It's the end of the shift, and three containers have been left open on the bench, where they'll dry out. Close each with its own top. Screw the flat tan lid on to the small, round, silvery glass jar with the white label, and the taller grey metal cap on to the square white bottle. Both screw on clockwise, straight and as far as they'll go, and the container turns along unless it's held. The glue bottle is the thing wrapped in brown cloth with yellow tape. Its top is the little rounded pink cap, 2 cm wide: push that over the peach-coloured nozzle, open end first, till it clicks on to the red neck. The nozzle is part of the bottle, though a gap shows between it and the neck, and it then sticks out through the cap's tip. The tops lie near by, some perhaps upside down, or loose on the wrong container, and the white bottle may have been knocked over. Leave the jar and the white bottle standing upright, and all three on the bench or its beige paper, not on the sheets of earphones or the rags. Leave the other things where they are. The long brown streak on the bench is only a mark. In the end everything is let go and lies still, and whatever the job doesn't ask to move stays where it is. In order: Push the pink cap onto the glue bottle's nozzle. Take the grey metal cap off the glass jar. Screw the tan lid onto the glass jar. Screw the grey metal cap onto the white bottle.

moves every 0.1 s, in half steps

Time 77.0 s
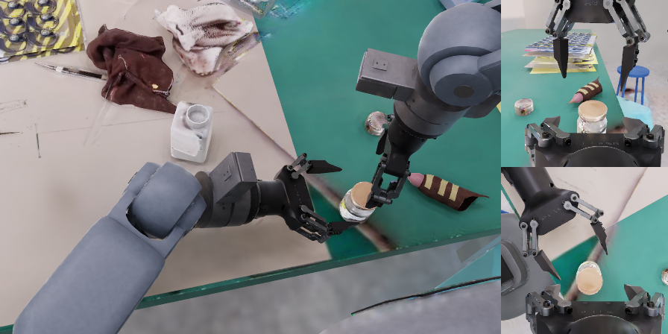C562 R564684343499600501518499598090e618537327 L561694341592534520522500402089e445663248

R507498498501378498500e444464484
R509500498499378498500
R509500496499378496500
R506500500501386498500
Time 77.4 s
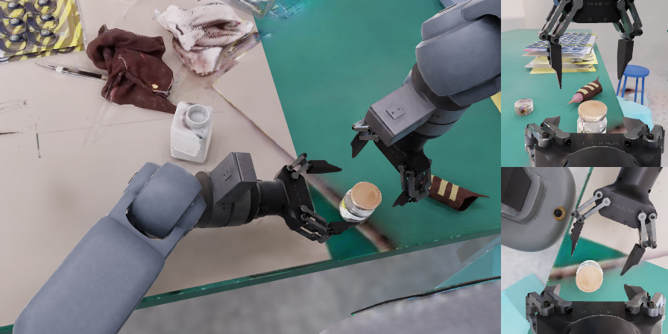C562 R565684343499600500435499576090e610532325 L561694341592534520522500402089e445663248

R504498501501392498500e498498499
R504500501501392498500e512506503
R496500499499392502500
R499500498498392499500
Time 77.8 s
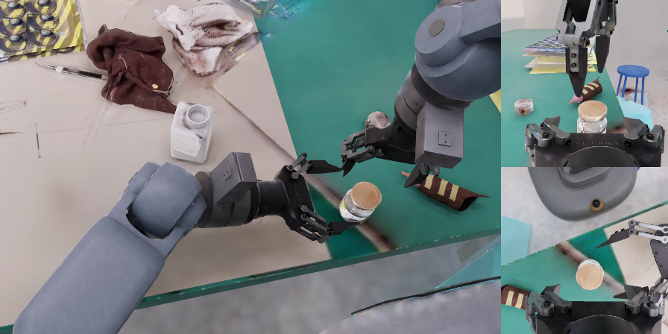C562 R565684342499600500400499504090e610532324 L561694341592534520522500402089e445663248

R501500498500392500500
R499500502500392500500e534518512
R499500498498394499500e544524514
R495502495498394501500
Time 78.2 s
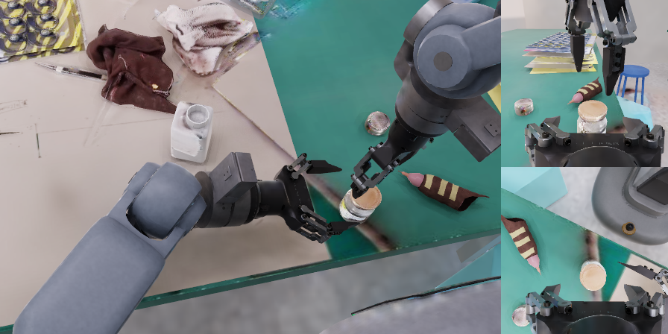C562 R566684343500600501428500430090e613534326 L561694341592534520522500402089e445663248

R497502497499392502500
R497502495498390501500e498500499
R498502493498386499500e465480492
R505500497501380498500
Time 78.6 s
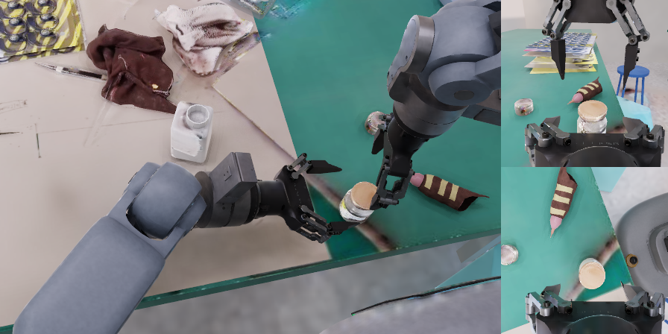C562 R565684343498600500496500400090e614535326 L561694341592534520522500402089e445663248

R507498498501378498500
R507500496499378498500e472484490
R507500496499428498500
R504500499501482498500
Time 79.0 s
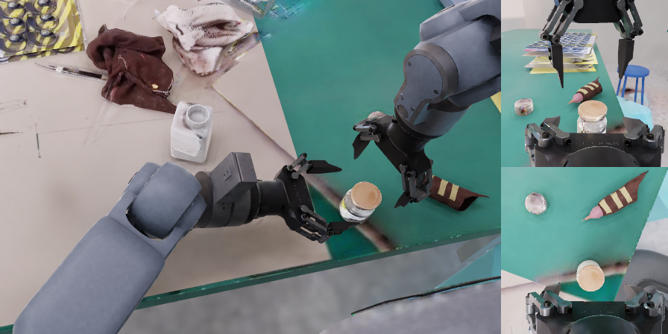C562 R566684342500600499556500417090e610532325 L561694341592534520522500402089e445663248

hold
hold
R499502512e499504504
R499510541499502502500e496514513
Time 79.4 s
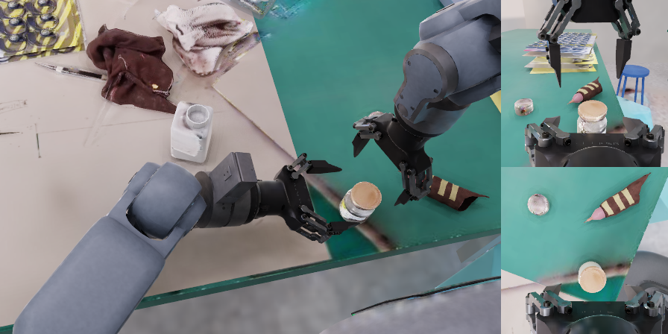C562 R566684344499600500556500417090e609533326 L561694341592534520522500402089e445663248

R501524579499504504500e494530528
R512534613499506502500e491544539
R524538629e490552543
R538540633e491554541
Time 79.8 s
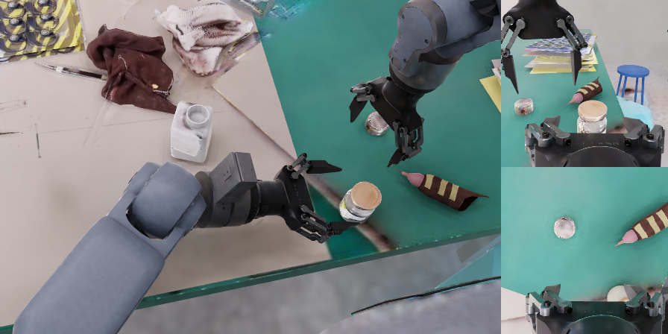C562 R569691365498600498555500416090e608541332 L561694341592534520522500402089e445663248

R547538621503502497500e492552535
R545530598e494544528
R531518561e497528518
R515508527e500512508
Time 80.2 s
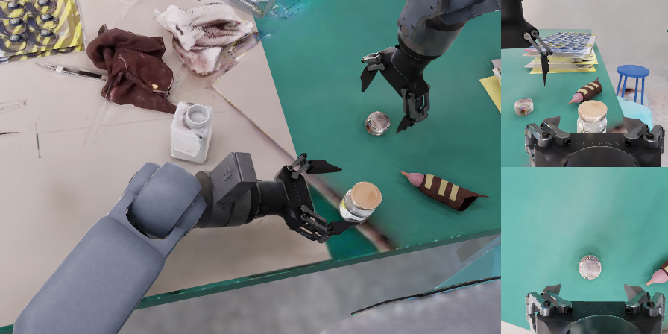C562 R576696381499600500554500416090e607548337 L561694341592534520522500402089e445663248

R505504505
hold
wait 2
R505524504e499518510
R517562513e503550526
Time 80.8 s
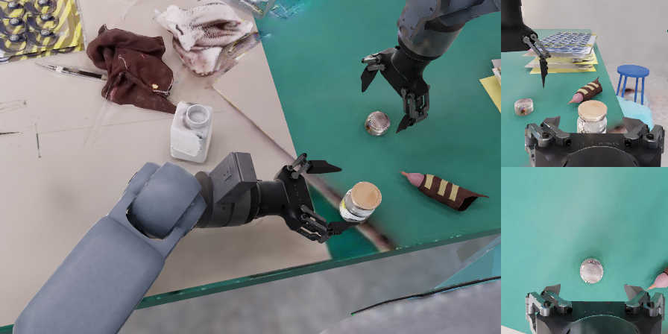C562 R577699382499600500554500416090e607550338 L561694341592534520522500402089e445663248

R523574513e505558528
R515544506e504534516
R503510505
R499498504
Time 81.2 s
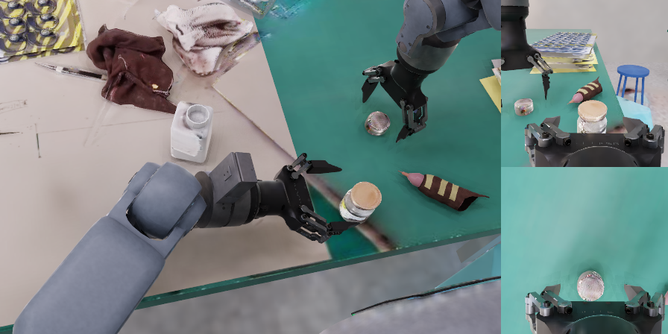C562 R580707383500600499554499416090e607557342 L561694341592534520522500402089e445663248

hold
hold
R498498501500500500460
R498498501500500500460
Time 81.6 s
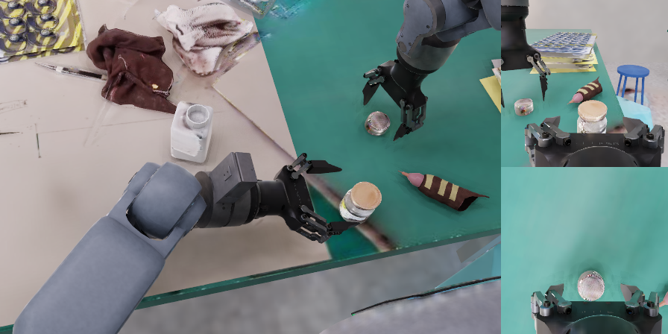C562 R580707383500600499554500416071e607557342 L561694341592534520522500402089e445663248

R500500500500500500460
R500500500500500500460
R500500500501500498460
R500500500501500498462
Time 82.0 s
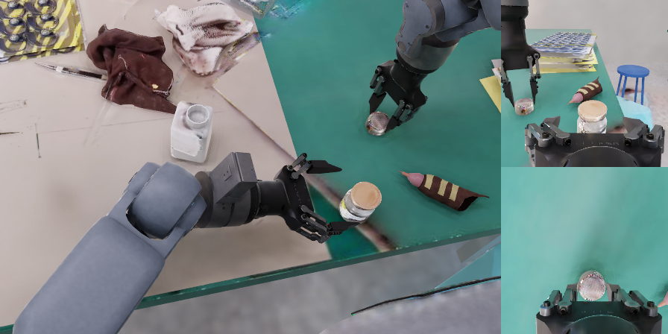C562 R580707383500600499554500416039e607556341 L561695341592534520522500402089e445663248

R500500500500500500462
R500500500500500500462
R500470500
R500440500
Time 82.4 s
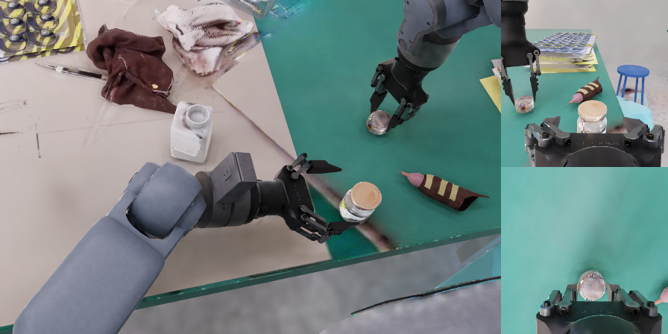C562 R580703383500600499554499416039e607555341 L561695341592534520522500402089e445663248

R499454502
R500486500
R502502494
R501502496
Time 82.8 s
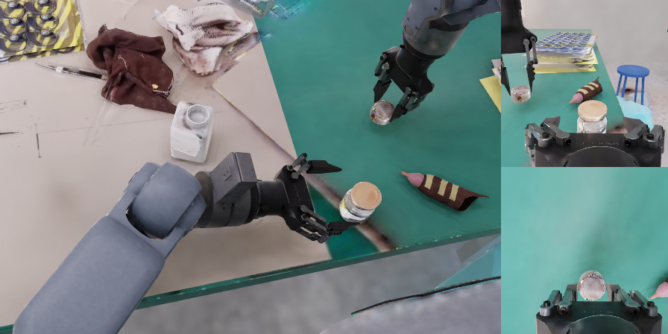C562 R580699384500600500554500416039e608551339 L561695341592534520522500402089e445663248

R501502496
R501502496
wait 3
L497496503501496498500e498500491
L485488510502486494500e496500470
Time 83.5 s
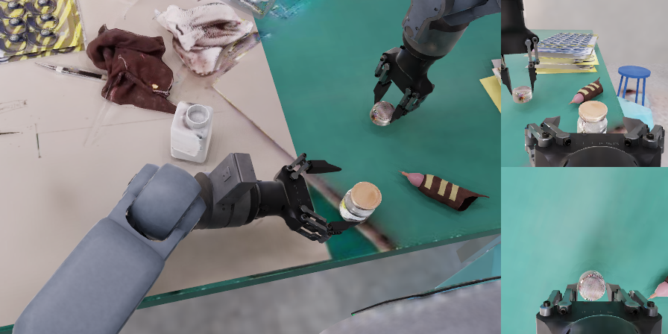C562 R580699383500600500554500416039e608551339 L561694342592533523524500403089e444663246

L465476519500472492500e492498440
L444466522501458490500e489494414
L423458522501450490500e485484396
L404456515500446492500e484474387
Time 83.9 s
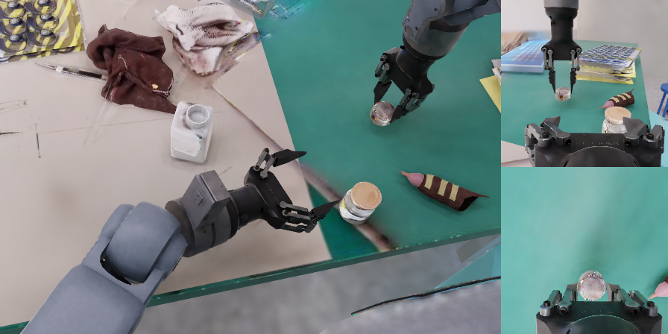C562 R580699383500600500554500416039e608551339 L547688348581527551554497416089e442660229

L390450509499444496500e484462387
L387450495498448499500e483452391
L391450488499452502500e483446404
L402454481499458502500e483444418
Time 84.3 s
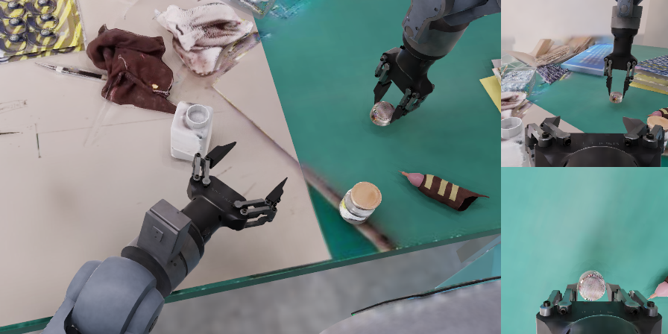C562 R580699383500600500554500416039e608551339 L522679348556528578581496442089e439651209

L419458477498466501500e485446436
L441466479499474504500e490458456
L468478487499486504500e495474474
L491490493e498490491
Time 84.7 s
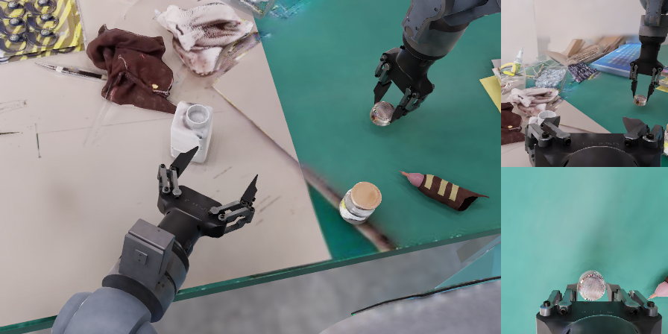C562 R580699383500600500554500416039e608551339 L512674345543530585589497455089e437644201

L496494501
hold
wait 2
L478524521500488500500e515520504
L435580563497464503500e544560521
